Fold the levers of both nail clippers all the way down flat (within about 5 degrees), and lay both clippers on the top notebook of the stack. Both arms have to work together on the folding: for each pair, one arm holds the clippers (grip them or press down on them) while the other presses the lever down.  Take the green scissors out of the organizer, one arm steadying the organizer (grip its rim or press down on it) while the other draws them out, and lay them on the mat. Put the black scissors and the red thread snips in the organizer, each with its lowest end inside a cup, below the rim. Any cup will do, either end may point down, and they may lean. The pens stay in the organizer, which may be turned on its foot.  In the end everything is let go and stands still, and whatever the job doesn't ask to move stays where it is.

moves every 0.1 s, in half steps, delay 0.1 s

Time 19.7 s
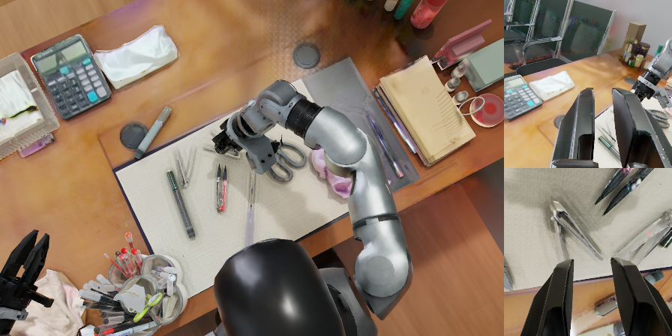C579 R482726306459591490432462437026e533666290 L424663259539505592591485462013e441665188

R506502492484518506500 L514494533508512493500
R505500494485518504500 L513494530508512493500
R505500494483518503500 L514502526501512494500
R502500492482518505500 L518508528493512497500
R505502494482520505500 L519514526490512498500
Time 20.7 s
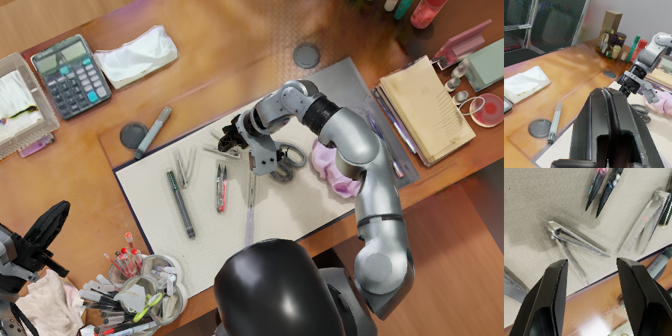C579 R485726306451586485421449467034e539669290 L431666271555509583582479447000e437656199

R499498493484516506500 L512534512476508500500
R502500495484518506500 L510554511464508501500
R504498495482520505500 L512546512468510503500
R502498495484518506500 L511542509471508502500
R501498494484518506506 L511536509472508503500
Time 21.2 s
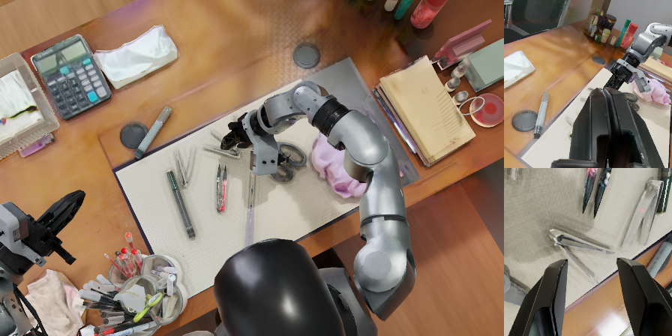C579 R486725306446583483419444483034e542671290 L435670275563520575577472443000e435661204

R502498495484518506506 L512530512474508504500
R501498494482518505500 L516528514476510504500
R501498494484516506500 L513528510477508503500
R501498494484518506500 L513526510477508503500
R502498495482518505500 L514524513477510503500
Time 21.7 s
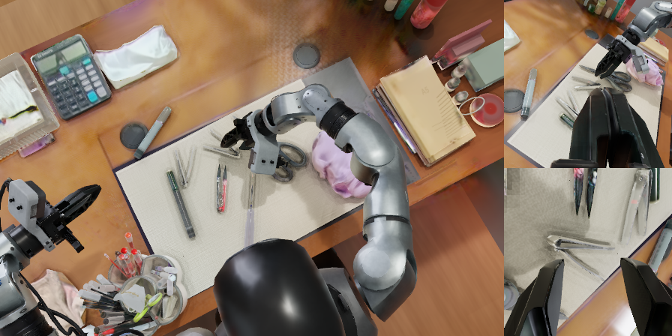C579 R487725306442579482419441499040e545673289 L439676278568533566573463443000e434663212

R501498494482520505500 L516526514476510504500
R501498494483516503500 L512524512479508503500
R501498494483516503500 L510524511480508504500
R498498495482518505500 L514520513480510504500
R501500494482520505500 L516522514478512505500
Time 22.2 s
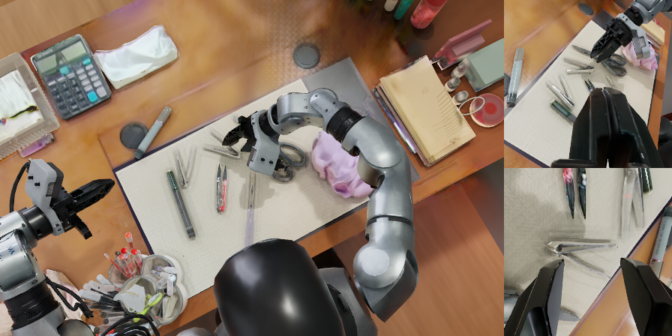C579 R487725306438576482421440516040e549674289 L443681281572544554569455443000e434664220

R500500496482518505500 L512520512480510504500
R500498496482516505500 L512520512480510504500
R500500496482518505500 L511518514480510506500
R502500495480518504500 L515518516478510505500e512472545
R502500495483516503500 L511520514480510504500
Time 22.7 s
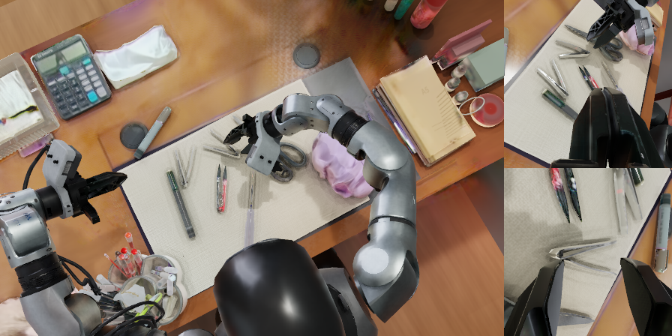C579 R488725306434573482426441532040e551676288 L446686284575553540566448445000e436662229

R502498496483516503500 L515522511481508502500
R502500495483518503500 L516522514481508502500
R502500495482520505500 L518520515483508503500
R502500495482518505500 L514514517485508504500
R500498496482516505500 L510518516489504506500
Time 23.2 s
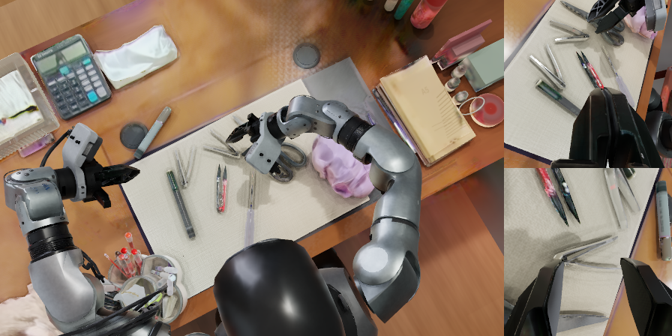C579 R489725305431570483432444547040e554677287 L450692287575560526564443448000e439657238

R500498496483516503500 L509516519494502508500
R502500496483516503500 L509516519498500510500
R502500495483518503500 L509512524501500512500
R502500496488512503500 L507506519501500507500
R502498496488512503500 L509508519505498509500
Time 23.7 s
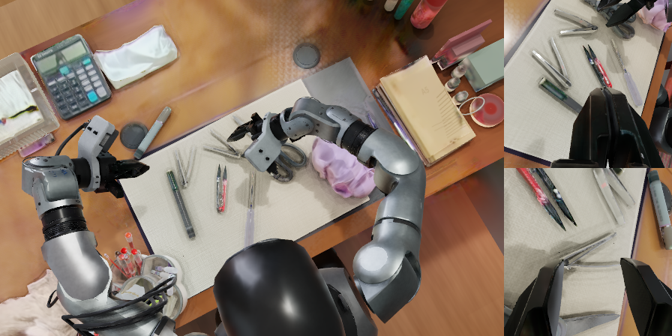C579 R489725305428567484439449560040e556678286 L453697290572566521566443450000e443657243

R502500496487514505500 L505510522509494513500
R502500495485516504500 L513510524511494514500
R502500495485516504500 L516510527511494514500
R500498496487514505500 L515506525510496511500
R502500496485514504500 L515506525512496512500
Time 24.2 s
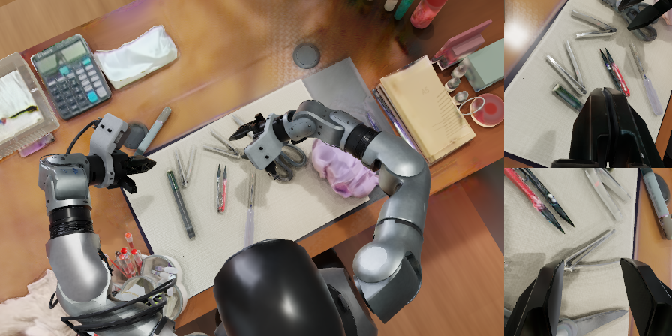C579 R489725305425565486446453570040e558678285 L454703294565572526573452452000e442657242

R502500496485514504500 L514506526514494513500
R503500497485514504500 L515506529516494514500
R502500495485514504500 L517506530515494516500
R502500496486514502500 L515504529514494513500
R502500496486514502500 L516504527514494513500
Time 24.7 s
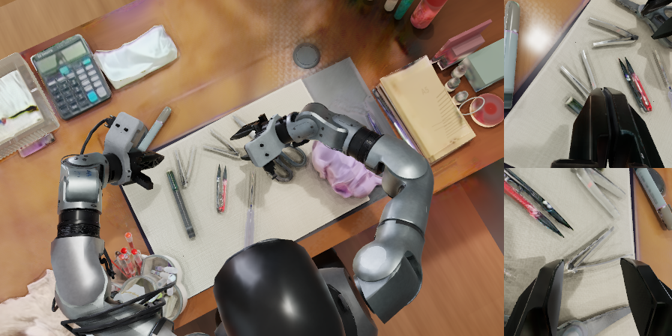C579 R490725305423562487454459579040e560679284 L456708298555576534580463453000e441659241

R503500497486514502500 L515504529516494514500
R504500495485516504500 L517504530516494514500
R504500495485516504500 L515504531516494514500
R502500495488514503500 L515502529516496514500
R502500496488514503500 L519502531516496514500
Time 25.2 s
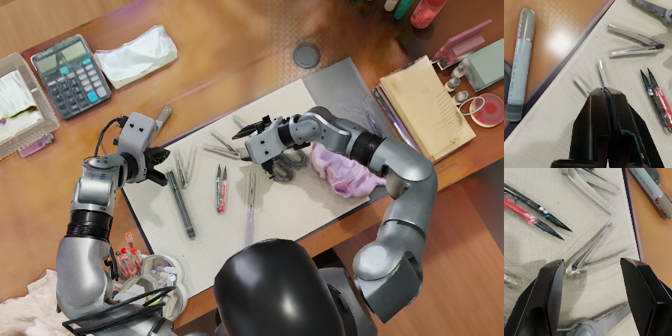C579 R490725305421560489462465586040e561679283 L458713301545579541586474455000e441661241

R502500496486514502500 L517502530516496514500
R503500497485514504500 L517500530515496511500
R503500497488512503500 L515498529515496511500
R504500495488512503500 L515496529513496510500
R502500495490510502500 L514496526514496508500
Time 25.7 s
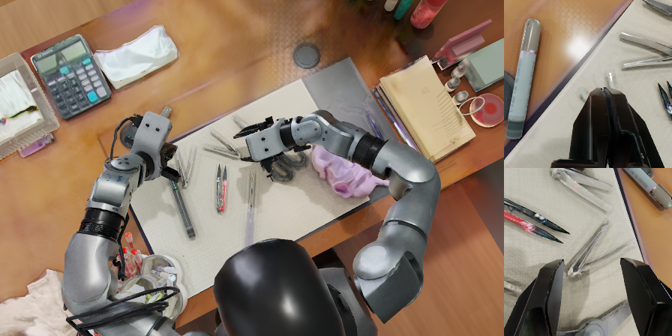C579 R490724305419558492471472592040e562679282 L461718305535580549590487457000e441664242

R504502495490510502500 L513494526512496508500
R502500496490508502500 L512492523512498508500
R503500497490508502500 L512490523512498508500
R504500495492508503500 L511490520510498507500
R502502495492508503500 L511490520511498505500
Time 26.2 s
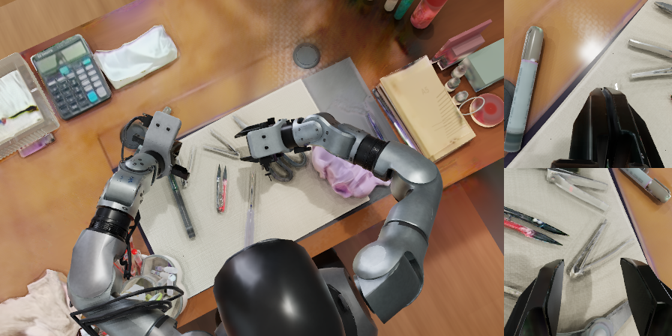C579 R491724305418557494477477595040e563679282 L462721308528580553591495460000e442666243

R502502495493506501500 L511488520509500504500
R502502496493506501500 L509488519509500504500
R502502495495504502500 L507488519509500504500
R502502495495504502500 L503488517508498506500
R502500495495504502500 L505488518508500506500
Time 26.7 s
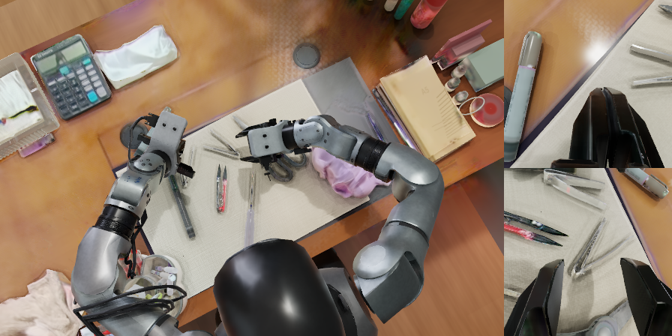C579 R491724305418557496481480596040e564680281 L463723309525579556592499461000e443668244

R502500495495506502500 L510486518509500504500
R502500496495506502500 L508488517509500504500
R501500498496504500500 L507488519509500504500
R501500498496504500500 L509486519508500506500
R501502498 L505486518506500505500
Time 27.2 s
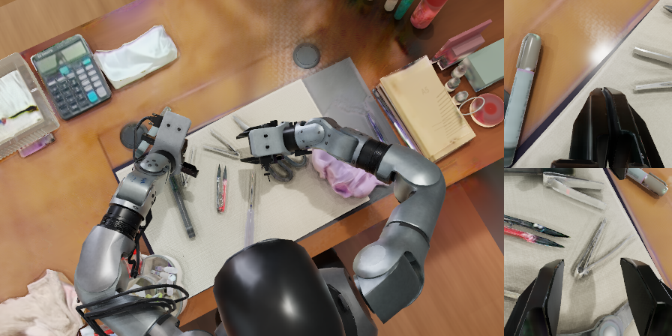C579 R491724305417556496484483597040e565680281 L464725310522579558593502462000e444669244

R503500499488514503500 L500484513507500503500
R504502500479524503500 L501482512505502502500
R505500498472530505500 L499482513505502502500
R504498500469532506500 L500480513505502502500
R503498499479522503500 L502484510
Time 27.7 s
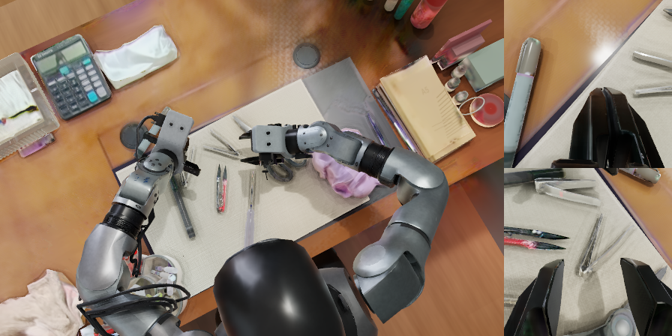C579 R492725305416554501498494600040e566680280 L465724311521578559593504462000e444669245

R501498498490510502500 L502490505
L498494504
L498496504
hold
hold
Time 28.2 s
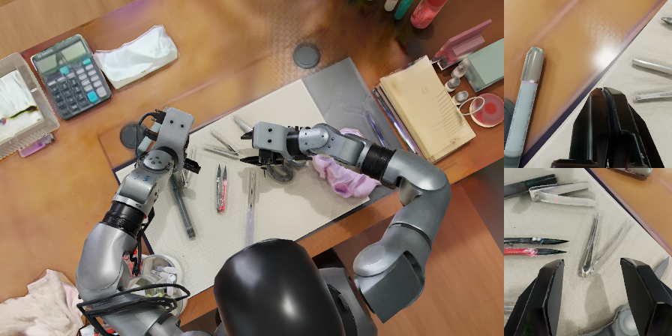C579 R492724305416553504505501600040e567681279 L465723312521577560592505462000e444669245

hold
hold
R493506501500512500460
R485512500500522500460
R486512498498520499475
R484512497498518499494
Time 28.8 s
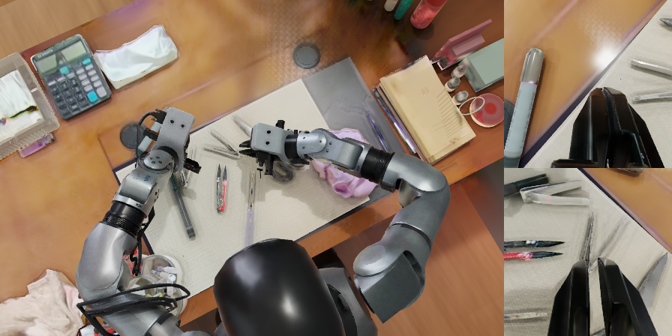C579 R491726305416554510513501599003e567682278 L465723312521577560592505461000e444668245

R486514498500518500500
R485514495500518500500
R488514497500514500500
R488514497500512500500
R489514495500510500500
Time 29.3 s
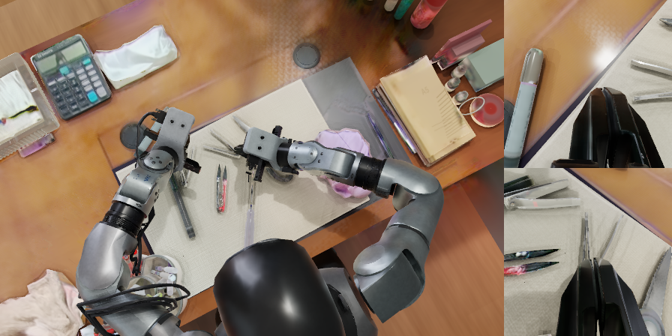C579 R489728305418554522526500597000e565685277 L465723312521577560592505461000e444668245

R494512495498506499500
R496514494
R496514494
R498516495500500500500
R496514494
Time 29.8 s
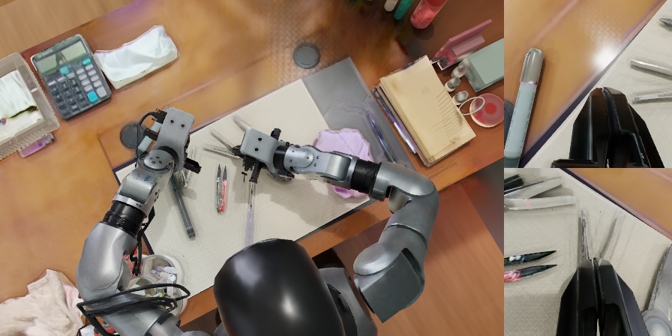C579 R488730305420554525531501595000e564687277 L465723312521577560592505461000e444668245

R496512494
R499512493
R502512492499498497500
R502514490
R502516490496498494500
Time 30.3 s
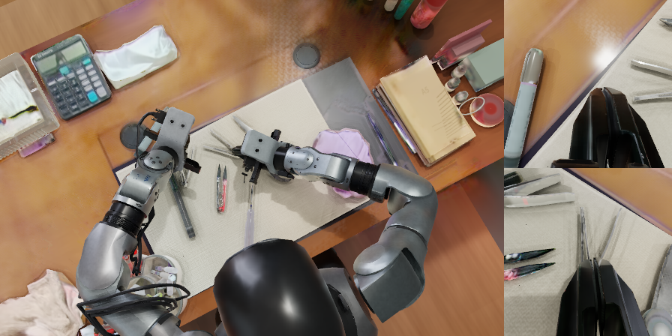C579 R488731305419553526531501595000e564687276 L465723312521577560592505461000e444668245

R504516491496498494500
R505518489496498494500
R508522488497498492500
R509524489497500492500
R510526487495498491500
R510526487495498491500
R510526487495498491500
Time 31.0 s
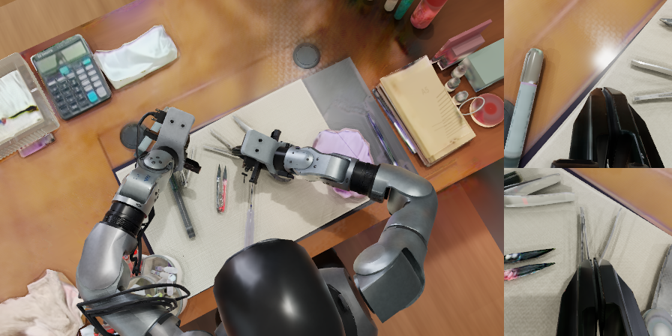C579 R488731305419553526531501595000e564687276 L465723312521577560592505461000e444668245

R510526487496500489500
R510526487495500491500
R508524486495498491500
R510524487495498491500
R509522489495498491500
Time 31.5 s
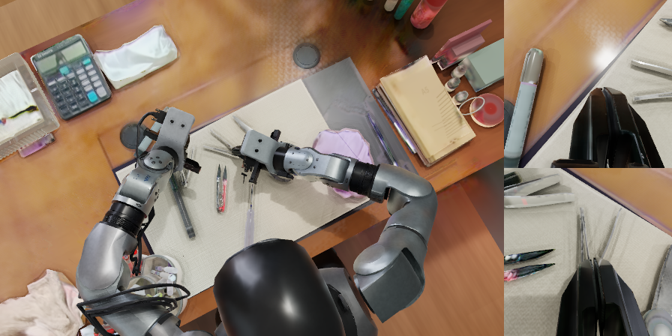C579 R488731305419553526531501595000e564687276 L465723312521577560592505461000e444668245

R509520489497498492500
R509520491497498492500
R509520491496500494500
R509520491494500493500
R509520489494498493500
R509520489494498493500
R509518489496498494500
R509518489496500494500
R509520489496500494500
R509520491495500491500
R509520489495500491500 L518514519497500501500
R509520489495500491500 L535526538492498503500
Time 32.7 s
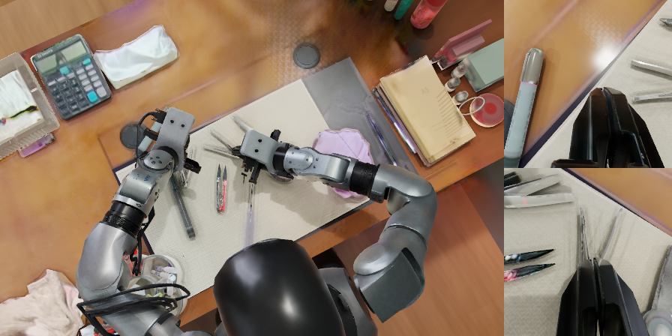C579 R488731305419553526531500595000e564687276 L465723312521577560592505462000e446669246

R510520492496500494500 L533530544491498505500
R510520492496498494500 L524534544490496507500
R510520492496498494500 L520538547490494508500
R509520489494500493500 L519534544490494507500
R509520489496500494500 L501530516494494508500
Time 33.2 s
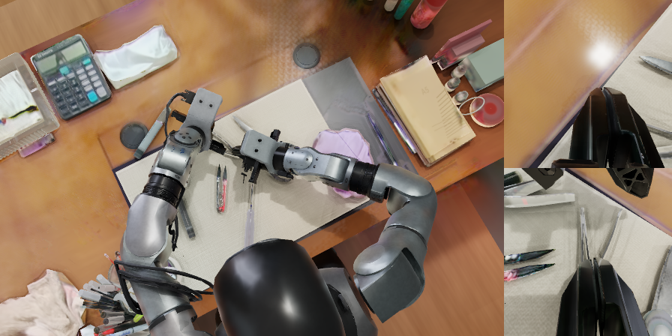C579 R488731305419553526531501595000e564687276 L479729322522581554591502459000e460672256

R511520490494500493500 L488526492498492508500
R509520489496500494500 L506526478
R509520489495500491500 L532528473
R509520491497500492500 L521520472
R511520490495500491500 L503512470
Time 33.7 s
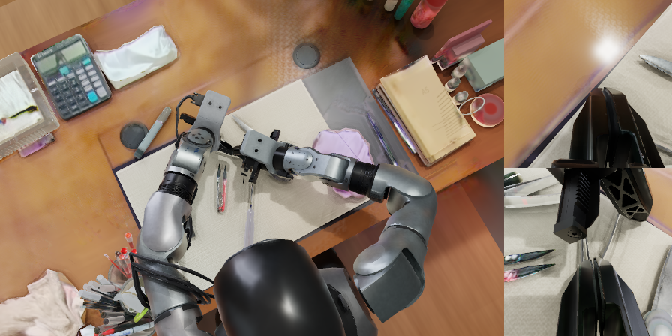C579 R488731305419553526531500595000e564687276 L479734322517582555593506463000e464675257

R510520492496498494500 L494506471
R509520489494498493500 L495508467
R510520492496498494500 L493510466
R511520490496500494500 L494510464
R510520492496500494500 L493512462
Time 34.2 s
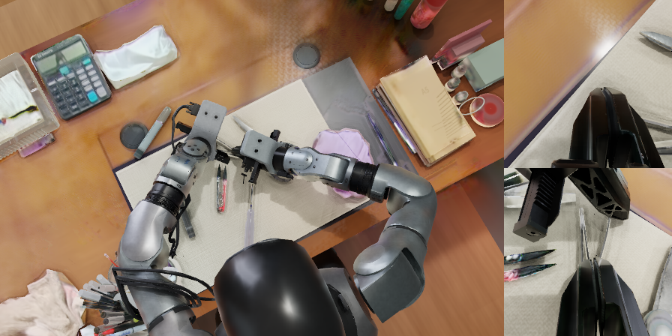C579 R487731305419553526531501595000e564687276 L477733318516581556593507463000e457675254

R509520491497500492500 L493514462494502499500
R510520492497500492500 L491516461494502499500
R510520492497500492500 L492516459494502499500
R510520492495500491500 L495516467494500499500
R510520492495500491500 L500518476492500498500e492514488
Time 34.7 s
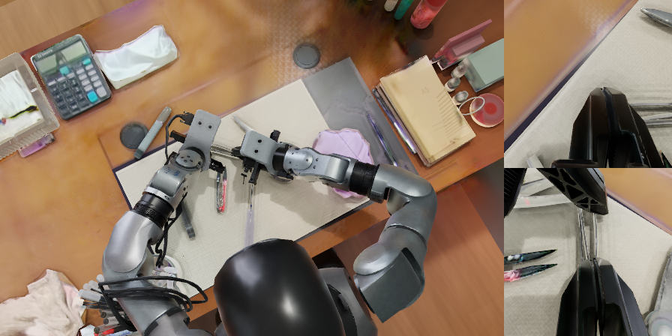C579 R487731305419553526531501595000e564687276 L475732313517580557593507463000e451675250

R510520492495500491500 L492500494492500498500
R512520492497500492500 L481482509491502500500
R512520492497500492500 L471468515493506506500
R511520494497500492500 L465454524498508508500
R512520492497500492500 L465464510500516513500
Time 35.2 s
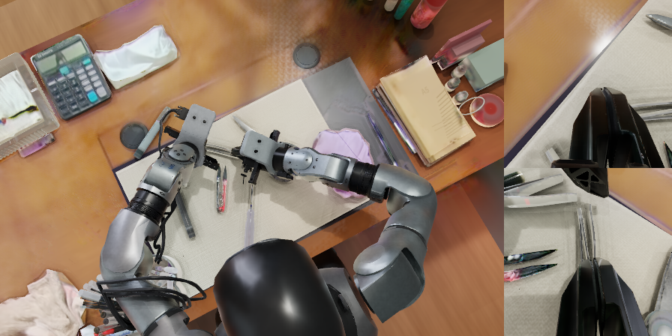C579 R487731305419553526531501595000e564687276 L472728314518582554592506460000e451673251

R512520492497500492500 L463474499500522520500
R512520492497500492500 L468490488499528526500
R512520492497500492500 L475496482500532529500
R512520492497500492500 L481502480501536531500
R512520492497500492500 L479502479501538531500
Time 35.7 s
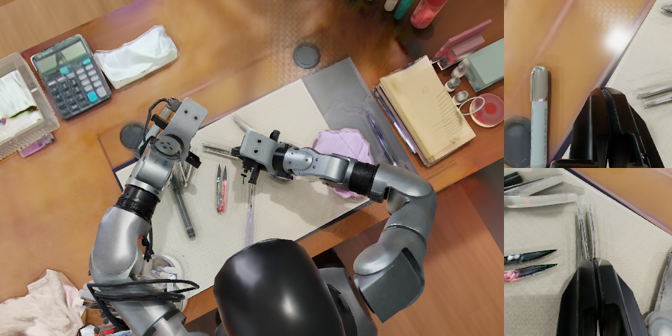C579 R487731305419553526531501595000e564687276 L465722315515584553582519446000e449666251

R512520492497500492500 L481502480501538531500
R512520492496500494500 L479502479501536531500
R512520492496500494500 L481502480501536531500
R511520494497500492500 L481502480501538531500e485496484
R510520493497500492500 L481502480501538531500e485496484
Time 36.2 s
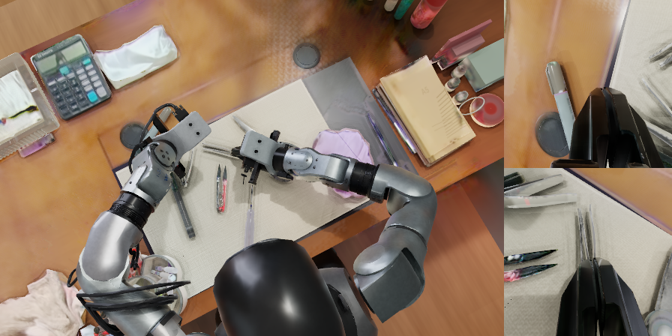C579 R487731305419553526531501595000e564687276 L461721311510586551558536427000e446662248

R510518493497500492500 L480500482503538532500
R510518493497500492500 L483498484504538530500
R510518492497500492500 L481502480503536532500
R510518493497500492500 L481502480501536531500
R510518493496500494500 L481502478501538531500
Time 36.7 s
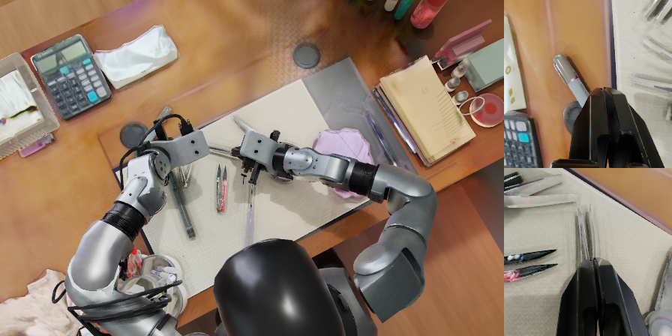C579 R487731305419553526531501595000e564687276 L457720308505586551527548417000e444660245

R511520494496500494500 L481502480501538531500
R510518493496500494500 L481504478501538531500
R509516491496498494500 L481504478499536530500
R509516491496498494500 L480504477499536530500
R509516491496500494500 L481504480500538529500
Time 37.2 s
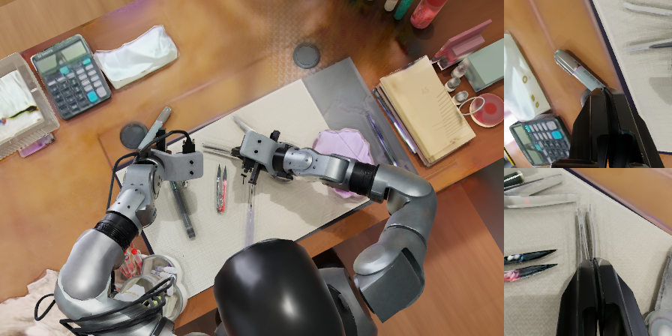C579 R487731305419553526531501595000e564687276 L453719305500585552493552415000e442657241

R509518491496500494500 L481506478498538528500e488500479
R510518492496500494500 L482506481496540527500e489500482
R510518493496500494500 L484504482496540527500
R510518493496500494500 L487502485495542524500
R510518492496500494500 L480504482495540524500
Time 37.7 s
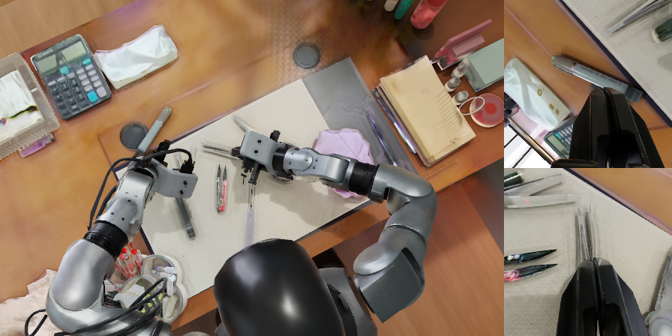C579 R487731305419553526531501595000e564687276 L451718301500585553459548423000e440655238

R509516491496500494500 L480506482494540523500
R509516491496500494500 L480506482494540523500
R510518493496500494500 L480506482493540525500
R511520494497500492500 L478508481495538526500
R511518494497500492500 L479508479495538524500
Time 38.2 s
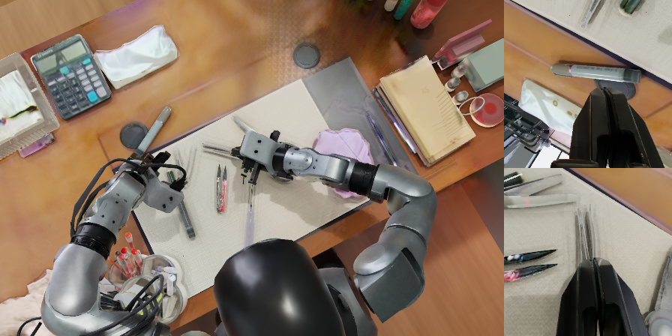C579 R487731305419553526531501595000e564687276 L448717299501586551432538437000e439653237

R510518492496500494500 L479508479494538523500
R510518493496500494500 L478506481494540523500
R510518493496500494500 L478506481493540525500e496502494
R510518492496500494500 L478508481493540525500e496504494
R509516491496500494500 L479504484494538523500
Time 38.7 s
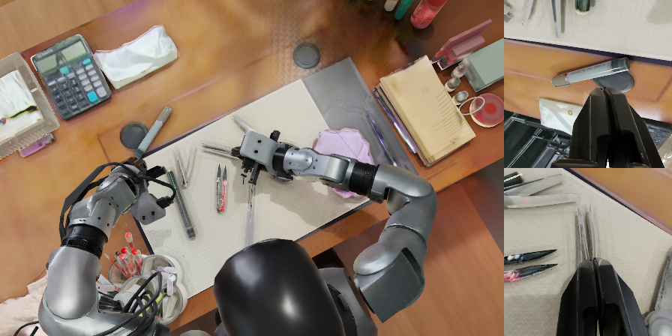C579 R487731305419553526531501595000e564687276 L444717296501587548410521463000e440651236

R509518491496500494500 L482502485494536522500
R510518493496500494500 L482502485495532520500
R511520494497500492500 L483508484494526517500
R510518492496500494500 L483508484495524515500
R509518491496500494500 L483508484495524515500
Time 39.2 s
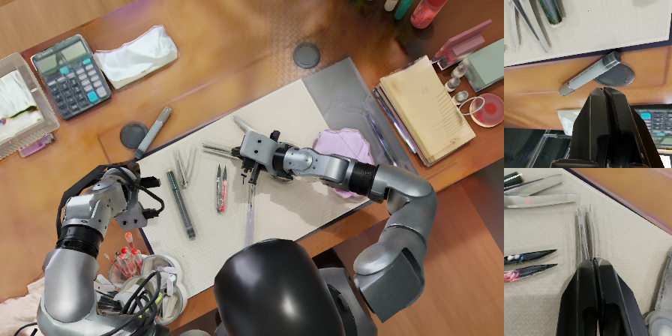C579 R487731305419553526531501595000e564687276 L442716295501588547402509485000e439650235

R510518493496500494500 L483506484495524515500
R510518493496500494500 L487508485495516511500
R510518492496500494500 L492508490495508506500
R509516491496498494500 L495508491
R509516491496500494500 L494508493
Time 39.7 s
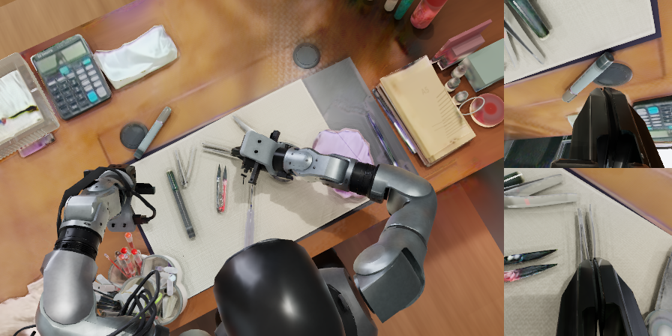C579 R487731305419553526531501595000e564687276 L440716293500589546400500499000e439649235

R510518492496500494500 L494508493
R510518492496500494500 L494508493
R510518493497500492500 L495506496
R510518493496500494500 L497504497
R510520493494500493500 L499504497
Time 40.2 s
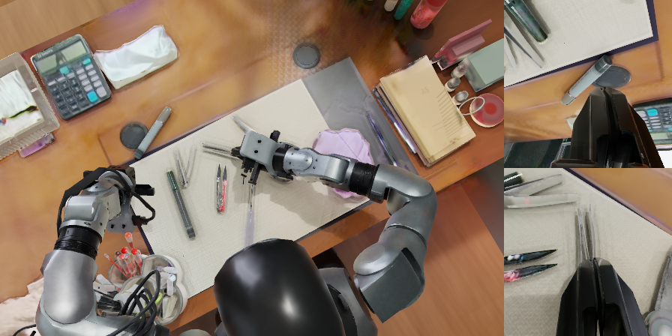C579 R487731305419553526531501595000e564687276 L439717293499589545400500500000e440649235

R510518493496500494500
R509516491496500494500
R509516491496498494500
R510518492496500494500
R510518493496500494500
R509518491496500494500
R510518492496500494500 L526506516497510503500
R509516491496500494500 L550514530491522505500
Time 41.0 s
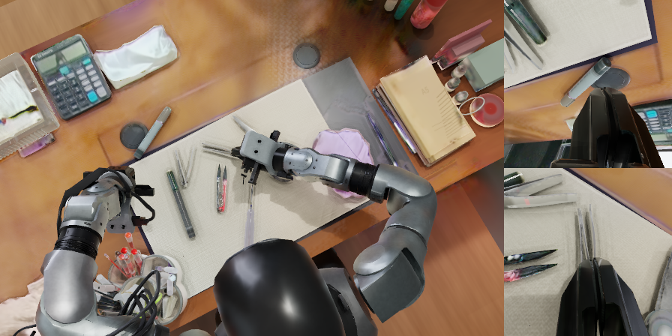C579 R487731305419553526531501595000e564687276 L439717292499589545400499500000e440649236

R510518493496500494500 L553514533490522507500
R510518493497500492500 L550512536493522506500
R510518493497500492500 L554512540492524507500
R510518492496500494500 L548510535495522506500
R511520494496500494500 L547508537498524505500
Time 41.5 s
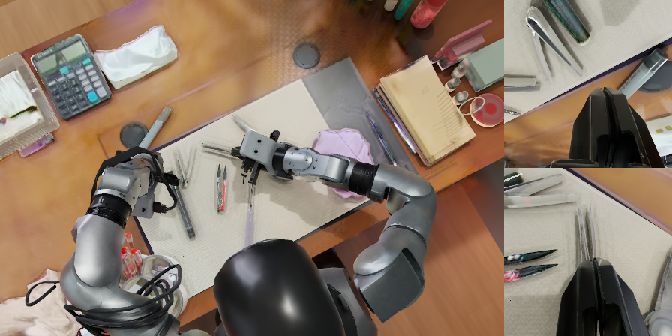C579 R487731305419553526531501595000e564687276 L453722299503593537402495521000e447651247

R510518493496500494500 L548512539498528504500
R510518492496500494500 L540508534499524502500
R509516491496498494500 L533506533504524502500
R509518491496500494500 L535508534504528502500
R510518492496500494500 L531506529504524502500
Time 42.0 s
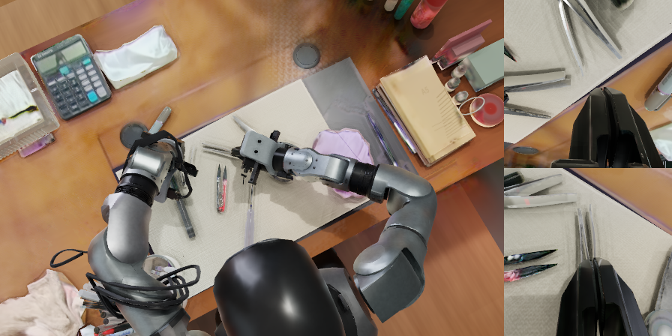C579 R487731305419553526531501595000e564687276 L462724305508593534407495537000e454654254

R510518492496500494500 L522504528505520502500
R510518492496500494500 L519504526506520501500e516522509
R510518493496500494500 L527506528506524501500
R510518492496500494500 L513498524506514501500
R510518492496500494500 L513494524506512501500
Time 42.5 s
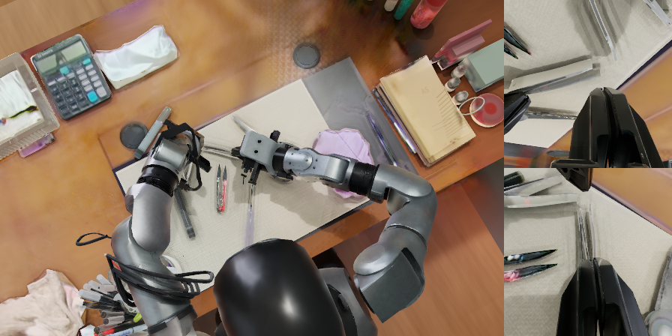C579 R487731305419553526531501595000e564687276 L472728311517593533417495556000e461660258

R509516491496500494500 L511498518504512500500
R510518493496500494500 L514500517504514500500
R510518493497500492500 L504498515504510502500
R510518493497500492500 L502498514504508502500
R510518492496500494500 L501498512504506502500
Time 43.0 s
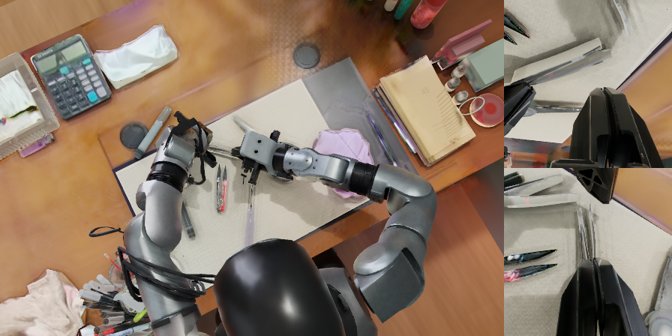C579 R487731305419553526531501595000e564687276 L476728313521592533422495563000e464662260

R510518493494500493500 L501498512504506502500
R510518493496500494500 L501498512503506503500
R510518492496500494500 L501498512503506503500
R510518492496500494500 L496498509
R510518492496500494500 L493496506
